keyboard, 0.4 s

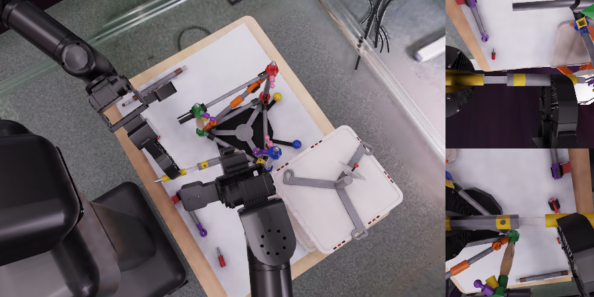R 11 880 201, -14 88 46, -28 -48 83, 17. L -118 880 166, 57 45 -69, 16 -88 -45, 15. Camera 1102, 0 97 25, 100 0 0

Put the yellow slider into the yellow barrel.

R> x17 L> d7 w2 x15
